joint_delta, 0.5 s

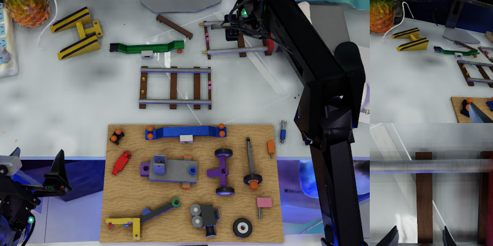R joints 14 142 131 -57 3 11, 555 -172 40, 34 2 -94, 6 -100 0, 34. L joints -9 1 4 -13 2 -11, 234 263 128, 96 -19 -19, -15 -96 22, 88. Camera -5 -2 855, 37 -2 -93, -4 -100 1

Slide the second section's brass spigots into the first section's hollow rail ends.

R499505500503499501499
